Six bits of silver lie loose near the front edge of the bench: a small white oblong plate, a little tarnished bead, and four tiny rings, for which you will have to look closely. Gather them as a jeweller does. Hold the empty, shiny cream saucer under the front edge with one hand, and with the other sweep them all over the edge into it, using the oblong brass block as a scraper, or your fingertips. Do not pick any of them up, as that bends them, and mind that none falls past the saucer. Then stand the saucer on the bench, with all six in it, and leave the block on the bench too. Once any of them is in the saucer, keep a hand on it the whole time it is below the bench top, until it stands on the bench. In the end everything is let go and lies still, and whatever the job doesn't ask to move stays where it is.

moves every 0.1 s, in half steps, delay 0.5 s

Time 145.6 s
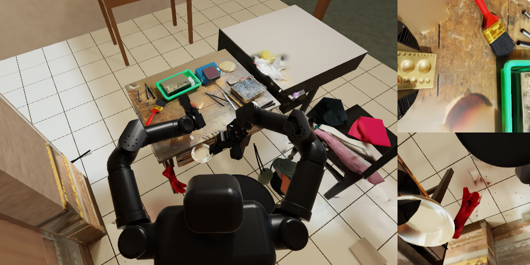C555 R517764399448585495415447492006e595670356 L482752441472580553588499548054e438679353

L500506500
L498506500
L498506500
L500506500
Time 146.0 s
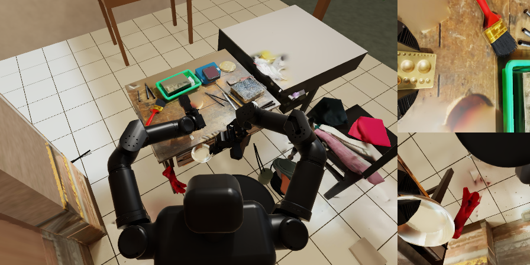C555 R517764399448585495415447492006e595670356 L482753441471580553588499548054e439679353

L500506500
L498506500
L498506500
L500506500
L500506500
L498506500
L498506500
L500506500
L500506500
L498506500
L498506500
L498506500
L500506500
L500506500
L500506498
L500506498
L500506498
L500506498
L500506498
L505504489
L508506481
L512506475
L512506473
L514506473
L514506473
L514506473
L514506473
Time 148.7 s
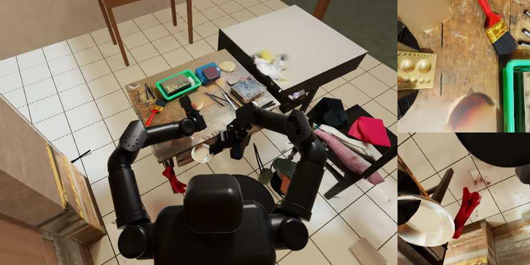C555 R517764399448585495415447492006e595670356 L483753439471579554588499548054e438679353

L512504473
L512504473
L512504473
L512504473e506486499
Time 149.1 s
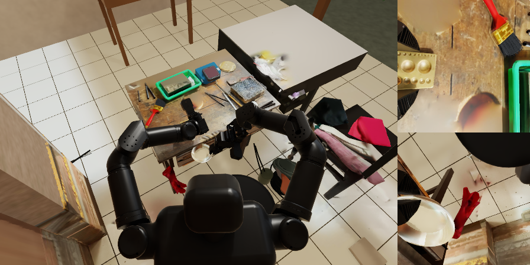C555 R517764399448585495415447492006e595670356 L485753435471579554588499548054e438679353

L508504481e506486499
L507504483
L509504483
L508504481
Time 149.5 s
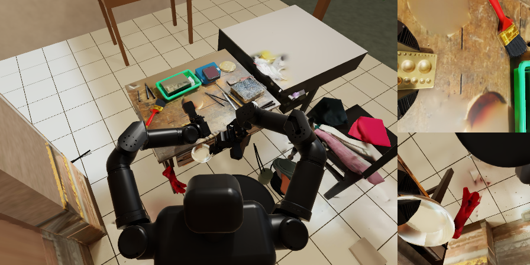C555 R517764399448585495415447492006e595670356 L488754430471579554588499548054e438678353

L509504483
L509504483
L509504483
L507504485
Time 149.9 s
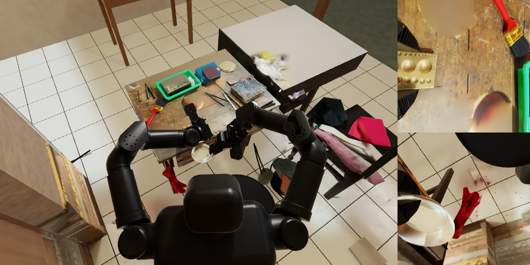C555 R517764399448585495415447492006e595670356 L489754427471579554588499548054e438677353

L507504485e506488499
L507504485e508488499
L505504488
L505504488
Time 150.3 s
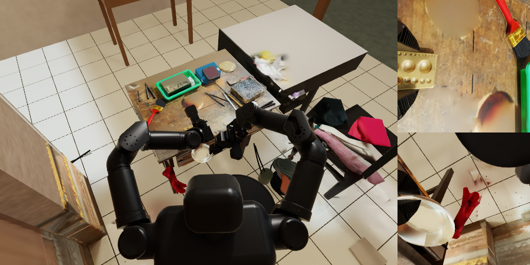C555 R517764399448585495415447492006e595670356 L491754425471579554588499548054e439676353

L505504488
L505504489
L503504490
L505504488
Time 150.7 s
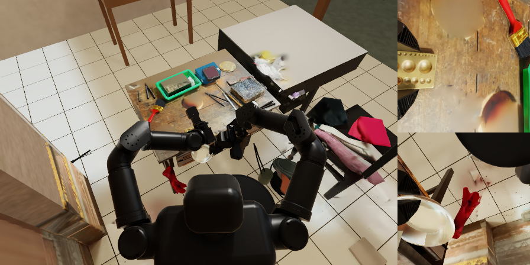C555 R517764399448585495415447492006e595670356 L492754423471579554588499548054e439675353

L505504488
L505504488
L505504488
L505504488
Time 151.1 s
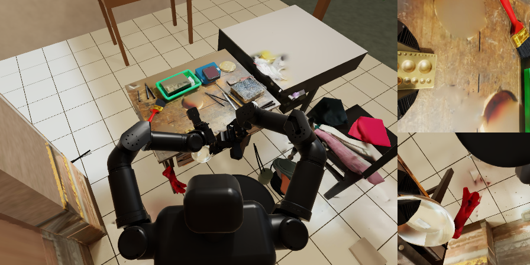C555 R517764399448585495415447492006e595670356 L492754422471579554588499548054e440675353

L505504489
L503504492
L501504494
L502504496
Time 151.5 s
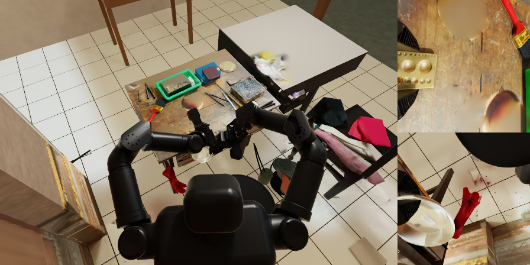C555 R517764399448585495415447492006e595670356 L493754420471579554588499548054e440675353

L502504496
L502504496
L502504496
L502504496
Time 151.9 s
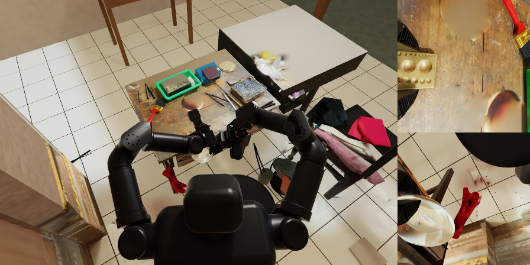C555 R517764399448585495415447492006e595670356 L493754420471579554588499548054e440675353

L500504496
L500504496
R507500491 L489502495
R515500485 L480502496
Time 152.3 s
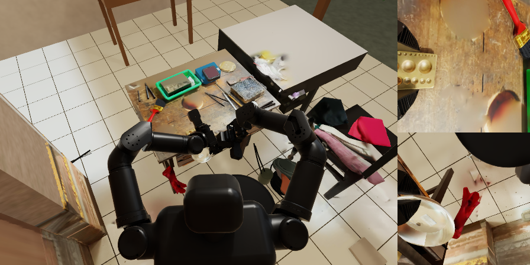C555 R517764399448585495415447492006e596670356 L494754420471579554588499548054e439675353

R521496484 L472502497
R523490488 L468502499
R522482496500502500495 L472500499
R522478502 L474500500
R518478502500504500495 L476500502e489484493
R516478505 L476500502e491484493
R517478507500504500495 L476500500
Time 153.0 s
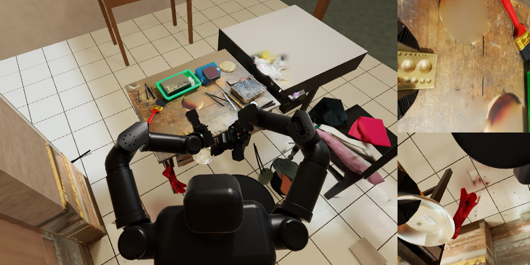C555 R519763397447585495416447492006e599669354 L490754419472580553588499547054e437674352

R517476509500506502495 L476500500
R515484507 L482500502
R511484505500504502495 L482500502
R511480507498504502495 L482500500
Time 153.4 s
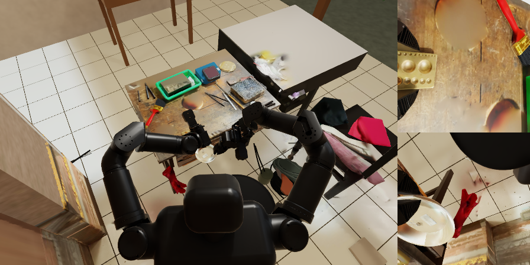C555 R523758397447585496416447494006e602667352 L486754419472580553588500547054e434673351

R515476513498506504495 L476498500
R511486511 L484498501
R509486511500506502495 L480498502
R507480513500508502495 L476498502
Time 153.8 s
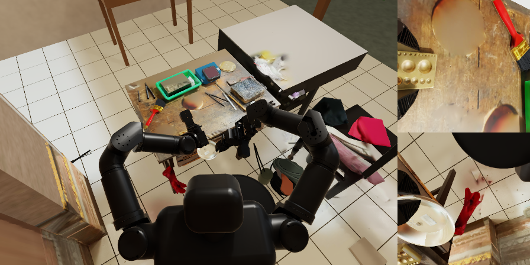C555 R524755398446584498416446496006e604665350 L484754418472580553588500547054e432672350

R509484515500506502495 L478498502
R504492518500506502495 L478498502e491486493
R500498522500508500495 L474498502e487486491
R496500522500510500495 L476498502
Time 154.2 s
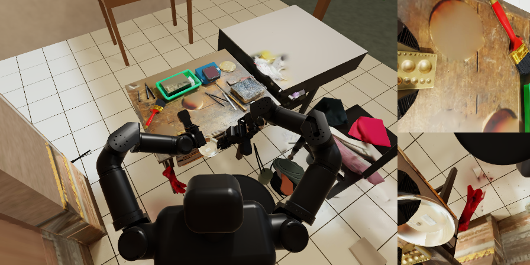C555 R526751400444583499417444500006e606665349 L482754418472580553588500547054e430671349

R494502523500510500495 L488498501
R496504524500510498495 L496498502
R494504525500510498495 L496498502
R494504525500510500495 L496498502
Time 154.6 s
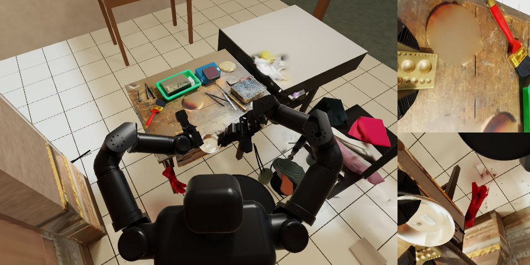C555 R526748404443582503418443504006e606664349 L478754418472580553588500547054e428670348

R496504522500508500495 L496498502
R496504524500508498495 L496498502
R494502525500510498495 L496498502
R494502525500510500495 L496498502
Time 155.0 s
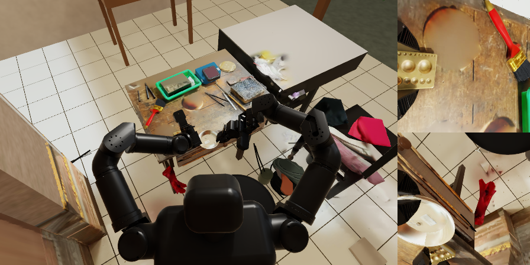C555 R525748409443582507419443510006e604664350 L477754418472580553588500548054e428670348

R496502524500510500495 L496498502
R496504524500510500495
R494502525500508500495
R494502523500508498495
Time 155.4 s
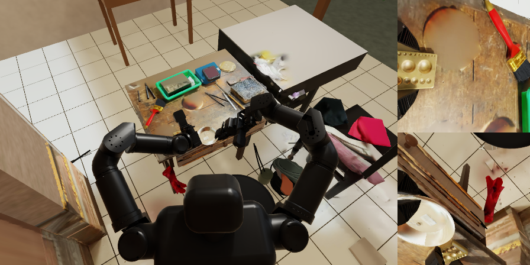C555 R523749414444582511419443515006e602665351 L477754418471580553588500548054e427669348

R492502523500510498495
R495502514
R497502512500504500495
R497500516500506500495
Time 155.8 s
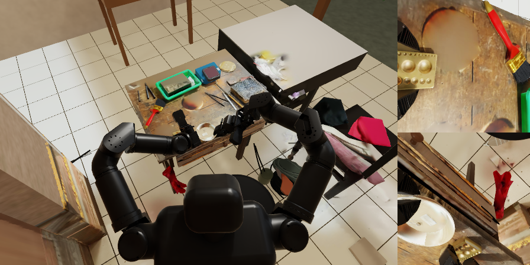C555 R522749420445582515421443521006e600666353 L476754418471580553588500548054e427669348

R495502516500506500495
R497502514500506500495
R497502512
R497500510500504500495
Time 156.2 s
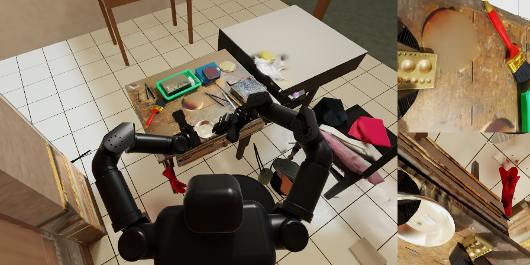C555 R521749424446582518422443525006e598666354 L476754418471580553588500548054e427669348

R497502510
R499502506498502500495
R498502504498502500495
R499504506500504500495
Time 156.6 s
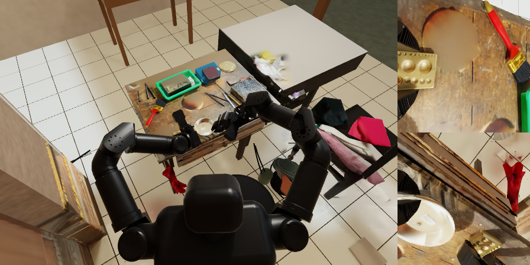C555 R520749426446582520423443527006e597667354 L476754418471580553588500548054e427669348

R499504506
R496504504
R496504504
R498504504500502498495
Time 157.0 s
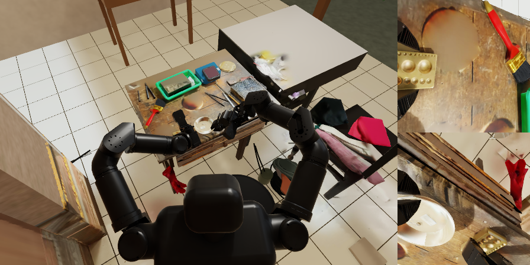C555 R520749428446582520424442529006e596667355 L476754418471580553588500548054e427669348

hold
R498504500
R500504502
R500506502
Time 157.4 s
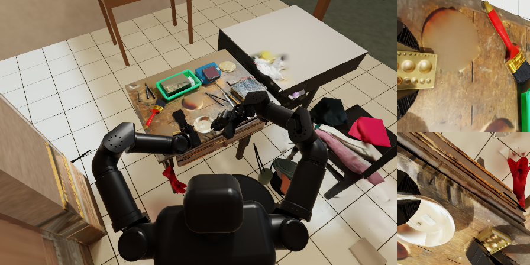C555 R519750429446582521424442530006e595668355 L476754418471580553588500548054e427669348

R500508502500502500495
R498508502
R500508500
R500506502
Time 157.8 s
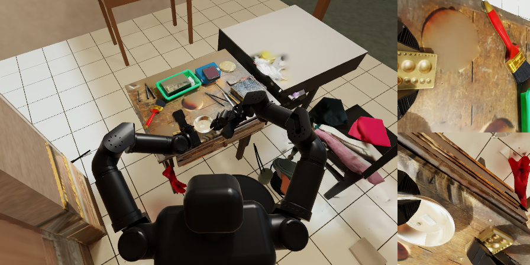C555 R519750430447582522424443531006e595668356 L476754418471580553588500548053e427669348

R500506502
R500504500
hold
hold
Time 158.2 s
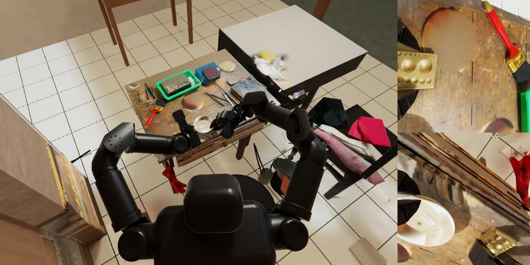C555 R519751430447582522424443531006e594669356 L476754418471580553588500548053e427669348

hold
R500504500 L502500500
R500508500 L502502500
R500506498500500500523 L502502500500500500525
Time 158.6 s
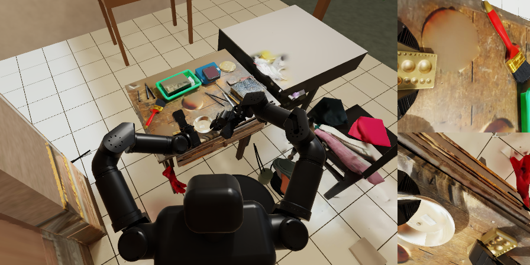C555 R519752431447582522424443531006e594669356 L476754418471580553588500548053e427669348

R502504500500502500523 L502502498498500500525
R502500500500500500519 L502502498498500500522
R504498500500500500508 L499506494498500500510
R512488499 L499494492
R520476494 L499482492
R524468494 L499472494
R523468490 L501472492
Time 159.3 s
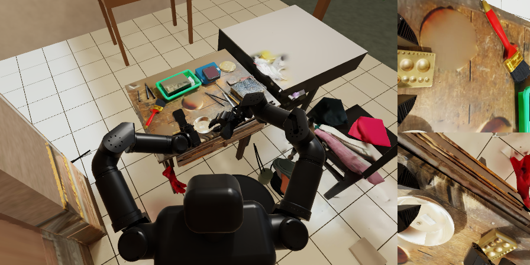C555 R518753431447582522424443531027e594669356 L476753419471579554588499548076e427669347

R529458487 L505458486
R537446485 L506448481
R541438486 L508440481
R541438484 L510440479
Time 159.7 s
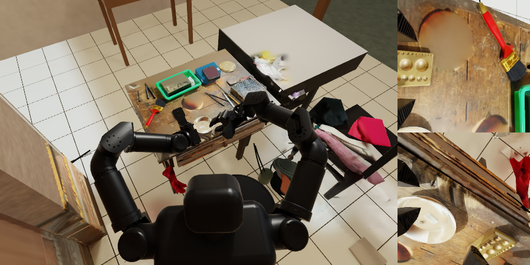C555 R521749430447582523424443531028e597667354 L476748419471579554588499548077e426667347

R525462490 L507466483
R508486497 L503494492
R502502498 L497512492
L497512492
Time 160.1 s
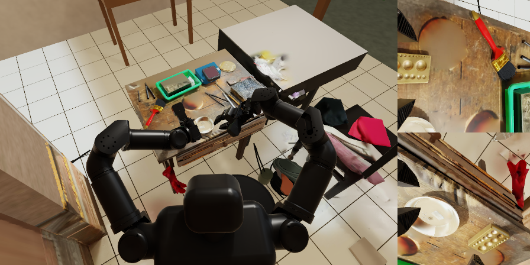C555 R527739427447582522424443531028e602663351 L477737417471579554588499548077e425662344

L497512492
L497512492
L497512492
L499510494
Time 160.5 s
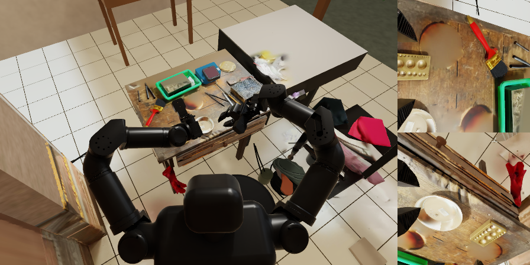C555 R530734426447582523424443531028e605660348 L478732416472579554588499548077e425659343

L500506496
hold
hold
hold
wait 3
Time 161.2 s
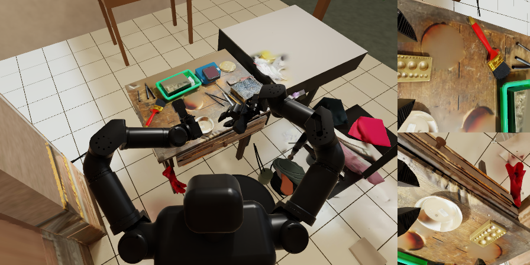C555 R530734426447582523424443531028e605660348 L478733415471580553588499548077e425659343

hold
hold
hold
hold
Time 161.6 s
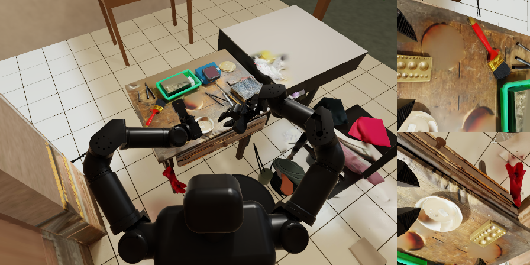C555 R530734426447582523424443531028e605660348 L478733415471580553588500548077e425659343

hold
hold
hold
hold
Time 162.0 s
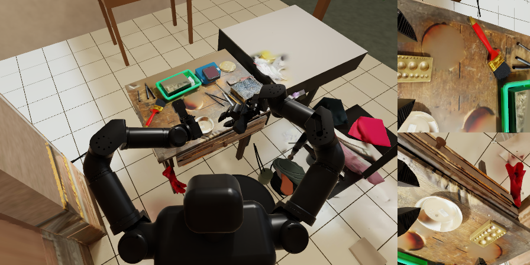C555 R531734426447582523424443531028e605660348 L478733415471580553588500548077e425659343

done
